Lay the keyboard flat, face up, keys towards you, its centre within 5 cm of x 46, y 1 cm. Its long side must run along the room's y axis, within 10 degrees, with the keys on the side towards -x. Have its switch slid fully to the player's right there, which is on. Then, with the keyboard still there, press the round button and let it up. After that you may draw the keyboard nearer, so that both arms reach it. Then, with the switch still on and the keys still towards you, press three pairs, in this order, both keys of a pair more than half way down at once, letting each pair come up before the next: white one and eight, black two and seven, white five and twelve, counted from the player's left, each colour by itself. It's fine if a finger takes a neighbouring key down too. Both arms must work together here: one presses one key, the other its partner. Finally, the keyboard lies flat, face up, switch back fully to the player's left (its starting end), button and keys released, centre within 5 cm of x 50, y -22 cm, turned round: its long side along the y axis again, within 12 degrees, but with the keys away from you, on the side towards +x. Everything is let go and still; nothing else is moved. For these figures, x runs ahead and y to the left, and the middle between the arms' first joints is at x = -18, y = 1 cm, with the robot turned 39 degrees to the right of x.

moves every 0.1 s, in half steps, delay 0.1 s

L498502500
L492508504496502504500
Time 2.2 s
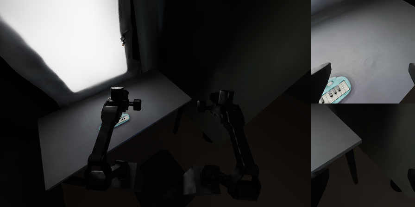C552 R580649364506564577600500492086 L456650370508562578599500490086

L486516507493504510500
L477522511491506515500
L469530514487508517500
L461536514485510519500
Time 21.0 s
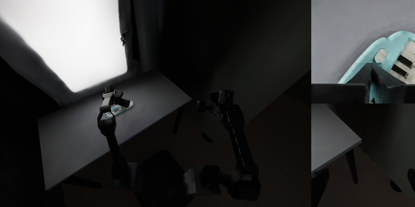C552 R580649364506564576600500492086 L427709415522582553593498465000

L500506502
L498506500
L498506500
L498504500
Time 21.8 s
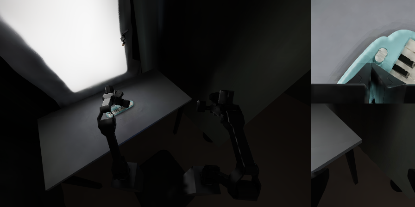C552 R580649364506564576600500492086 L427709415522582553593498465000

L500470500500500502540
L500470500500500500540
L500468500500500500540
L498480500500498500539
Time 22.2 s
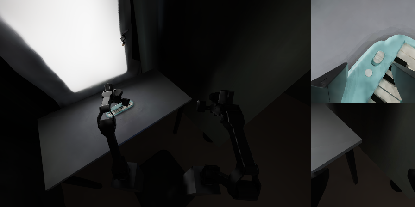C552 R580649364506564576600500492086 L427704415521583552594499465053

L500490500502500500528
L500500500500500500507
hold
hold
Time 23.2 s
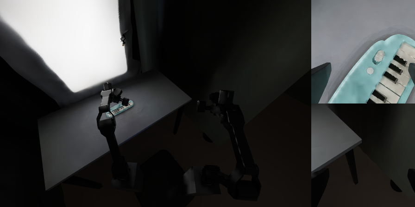C552 R580649364506564576600500492086 L425703414521583551593500463086

L452512465487524513500
L446512457487528515500
L445512449487530513500
L445510445487532511500
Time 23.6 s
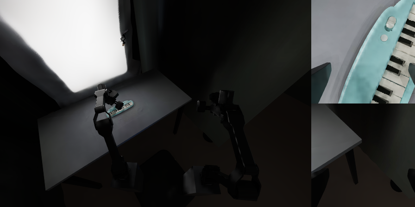C552 R580649364506564576600500492086 L415704407522589541585504447086

L447508443486534509500
L451504443488534507500
L457502444488532503500
L467502448490530501500
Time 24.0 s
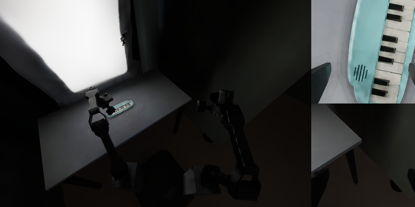C552 R580649364506564576600500492086 L405705395526592528570502429086

L472500455494524500500
L482498469496518500500
L489498483498510500500
L498500492
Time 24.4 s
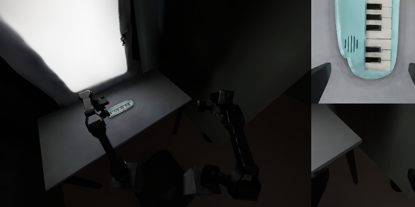C552 R580649364506564576600500492086 L400705387530593520558499419086

hold
hold
hold
hold
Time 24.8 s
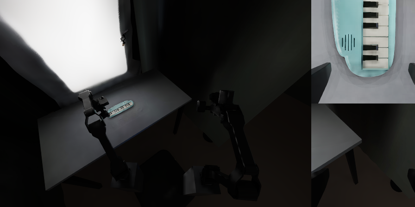C552 R580649364506564576600500492086 L400705387530593520558499418086

R500500500500500500460 L500510502
R500500500500500500460 L498518504
R500500500500500500460 L500516502
R500500500500500500460 L500514502
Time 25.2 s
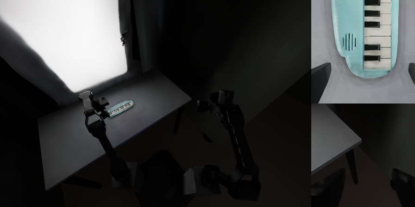C552 R580649364506564576600500492040 L400707387530593520558499418086

R500500500500500500471 L500516502
R500500500500500500482 L500516502
L502516500
L500516500
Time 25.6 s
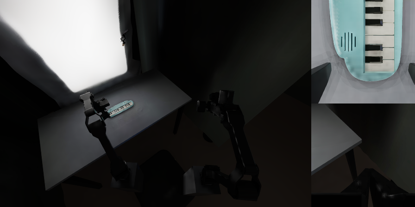C552 R580649364506564576600500492000 L400710388530593520558499418086

L502514502
L502512502
L502512502
L502510502
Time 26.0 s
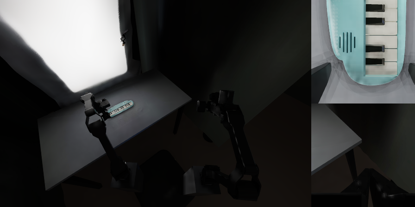C552 R580649364506564576600500492000 L400712388530593520557499418086

L504510504
L504510504
L504510504
L502508502
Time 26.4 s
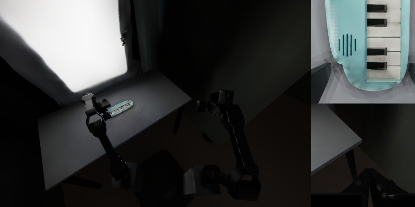C552 R580649364506564576600500492000 L401714389530593520558499418086

L504504502
L506504504
L506504506
L506504506
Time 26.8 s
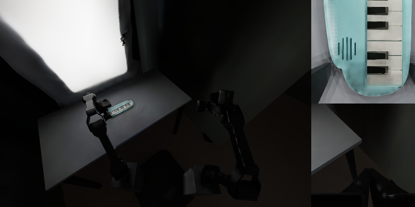C552 R580649364506564576600500492000 L402715389530593520557499418086

L506502508
L506504506
L502502502500498498460
L500502500500498498460
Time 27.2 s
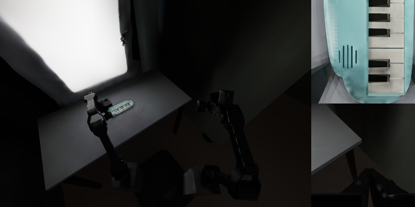C552 R580649364506564576600500492000 L403715391530593520558499418082

L500500500500500500460
L500500500500500500460
L502500500500500500460
hold
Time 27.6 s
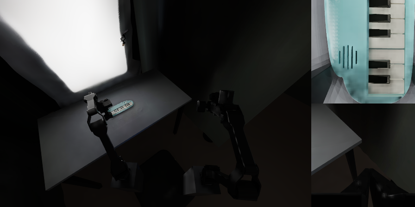C552 R580649364506564576600500492000 L403715391530593520558499419078

hold
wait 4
L502500496
L504500492
L505500488
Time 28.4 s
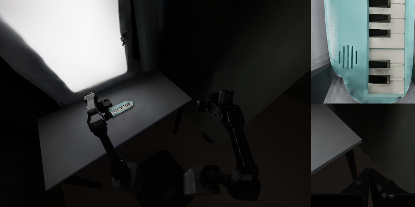C552 R580649364506564576600500492000 L403715390530593520558499419078

L507500486
L509500479
L511498477500502500490
L511498475
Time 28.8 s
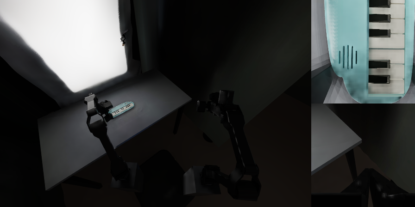C552 R580649364506564576600500492000 L405715387531593520558498419078

L513498475
L513498473500502500490
L513498475
L511500475
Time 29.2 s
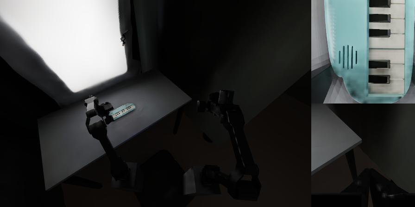C552 R580649364506564576600500492000 L407715381531593519557498418078

L511500477500502500490
L513500477
L513498475500504500490
L513500475
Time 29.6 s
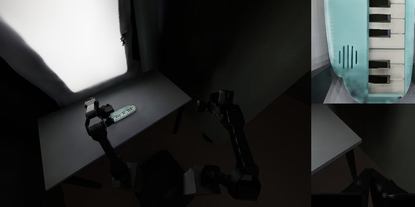C552 R580649364506564576600500492000 L410715376531593518556497417078

L511500475
L511500475
L511498475502502500490
L513498475
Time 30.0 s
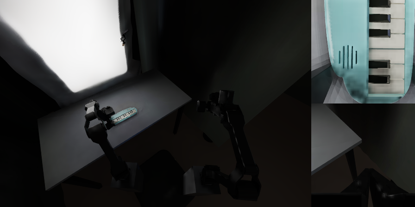C552 R580649364506564576600500492000 L412715371532593518555497417078

L513498477500504500490
L513500477
L511498477
L513500475
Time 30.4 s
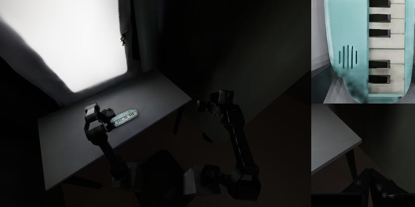C552 R580649364506564576600500492000 L415715366532593517554497416078

L511500475502502502490
L511498475
L511500475
L511500475500502500490
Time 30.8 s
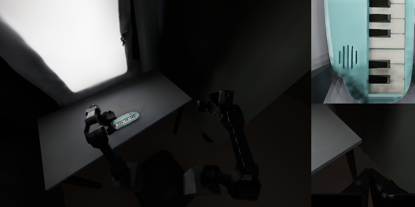C552 R580649364506564576600500492000 L417715361532593518553498416078

L513500475
L513500475
L513500475500502500490
L511500477
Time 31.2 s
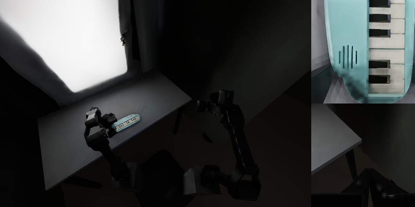C552 R580649364506564576600500492000 L420715356532593517553497415078

L511500475
L509502477500502500490
L507502484
L505500490
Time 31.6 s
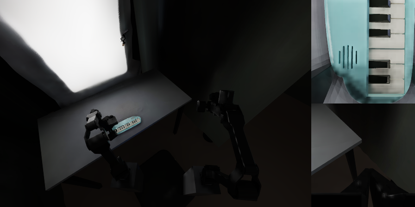C552 R580649364506564576600500492000 L422715351533593517552497414078

L505500490
L504500494
hold
L500500500500502500514
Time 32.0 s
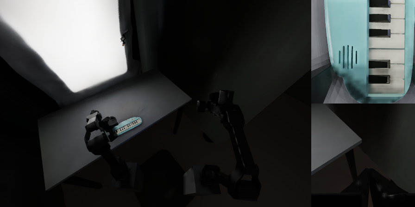C552 R580649364506564576600500492000 L422715350533593517551498414078

L500500500500502500509
L500500500500500500509
hold
hold
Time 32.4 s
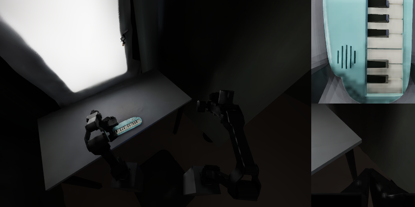C552 R580649364506564576600500492000 L422715350533593517551497414086

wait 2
L496488498
L494476496
L496482496
L498484494
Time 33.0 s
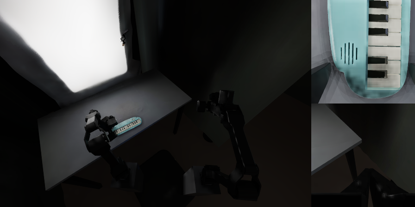C552 R580649364506564576600500492000 L422713349533593517551497414086

L496478492502498500500
L501474486500496500500
L505476484500492500500
L509476483500492500460
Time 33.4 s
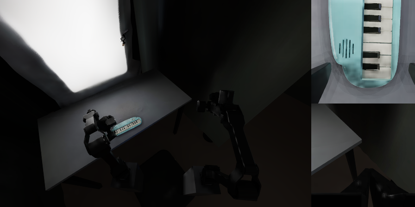C552 R580649364506564576600500492000 L421708347532593518553498415086

L511478481500492500460
L511478481500490500460
L509478481500490500460
L505488490500494500472
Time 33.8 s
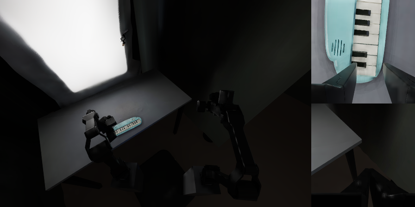C552 R580649364506564576600500492000 L423704344531593520558498418022

L504496496500498500485
hold
hold
hold
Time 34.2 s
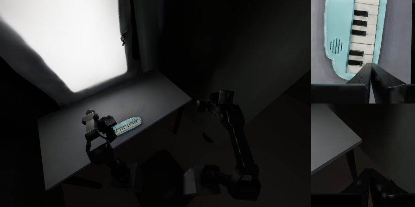C552 R580649364506564576600500492000 L424703343531593520559498420000

hold
R492500506500498500500
R473502521498490502500
R444506541498480502500
R411512561496472502500
R378518571494464504500
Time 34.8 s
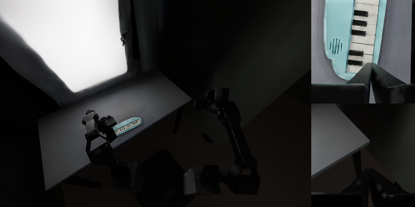C552 R572650369499565576600501500000 L424703343531593520559498420000

R346528574492456506500
R315540568492450506500
R291554555492446504500
R269566533492444504500
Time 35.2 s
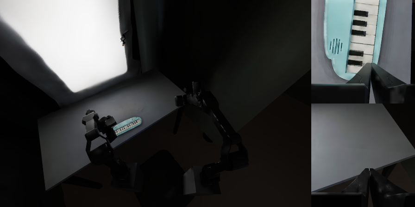C552 R540657383474569568595506531000 L424703343531593520559498420000

R256578507490444505500
R252590477490444503500
R261594451490446503500
R278598428490450503500
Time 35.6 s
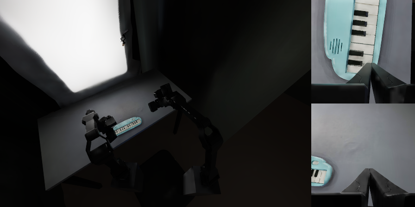C552 R492675383449572547576512564000 L424703343531593521559498420000

R303594413490454503500
R335590407492460500500
R369576411494466500500
R406556429496476500500
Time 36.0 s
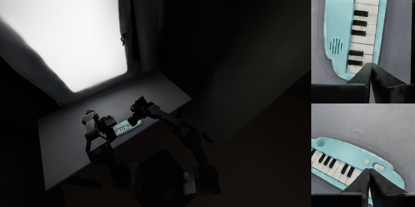C552 R454694366437574525553517583000 L424703343531593521559498420000

R446532457498486500500
R479512483
R496502498
hold
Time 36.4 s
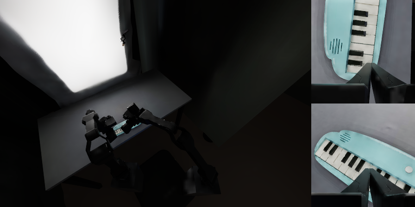C552 R445700358436574518546519587000 L424703343531593521559498420000

hold
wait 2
R498508496 L498508500
R495518490 L498516500
R495524490 L498518500498502500500
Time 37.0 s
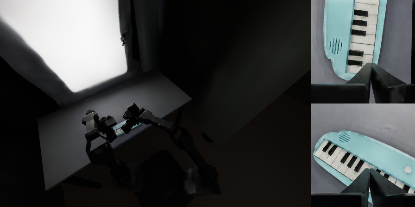C552 R444701358435574518546518587000 L424703343531593520559498420000

R495522488 L498516502
R493520488 L498518502
R495524488 L500518502
R498520494 L500518500
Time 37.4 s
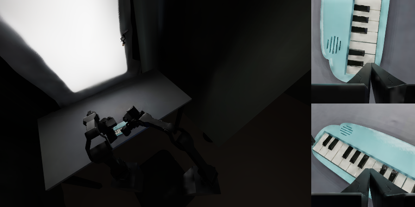C552 R443706356435574518545518587000 L423707343531593520559497419000

R500520498 L500518500
R500514500 L498514500
R500510502 L500510500
R500510500 L500508500
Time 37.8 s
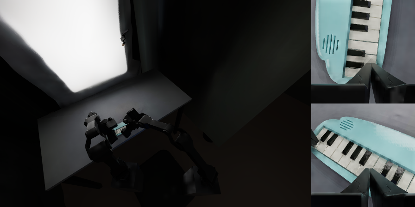C552 R443709355435574518545518587000 L424710343531593520559497419000

R500508502 L500508500
R500508500 L500506500
R500506500 L500506500
R500506500 L500504500
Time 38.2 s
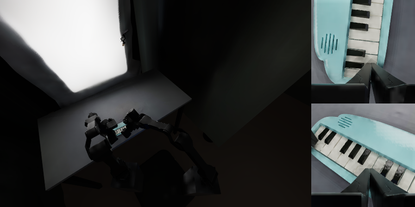C552 R443710355435574518545518587000 L423711343531593520559498419000

R500508500 L500504500
R500508500 L500504500
R500506500 L500506500
R500506500 L502504500
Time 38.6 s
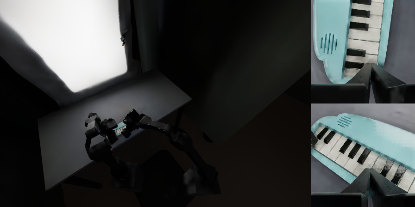C552 R443711355435574518545518587000 L423712344531593520559498419000

R502504500 L502504498
R502494498 L502496498
R502484498 L502486498
R502476498 L500478498
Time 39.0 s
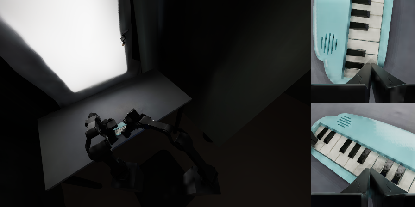C552 R443710355435574518545518587000 L423711344531593520559498419000

R502472500 L500474500
R507480512 L507484510
R509492522 L509494522
R509498520 L509500518
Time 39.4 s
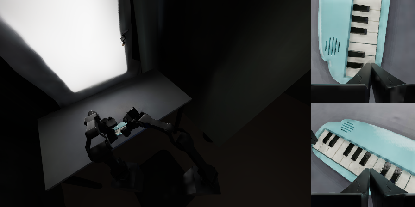C552 R444707356436574518546518587000 L424708344531593519559497419000

R511498519 L509500518
R511500519 L511502521
R509500518 L509502518
R505502510 L502502508
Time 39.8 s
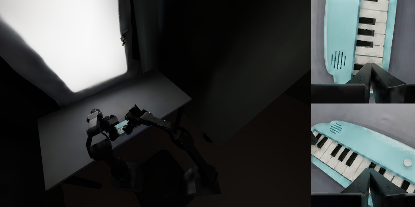C552 R446707360436574518546519587000 L426708348531593519559497419000

R500504500 L498504502
R498508498 L498508500
R500510500 L500510500
R498508500 L500510500
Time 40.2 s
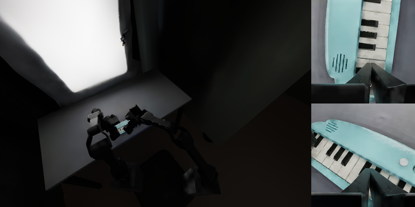C552 R446708361436574518546519587000 L427709349531593519559497419000

R500506500 L500506502
R500506498 L500504500
R500504500 L498504500
R500504500 L500506500
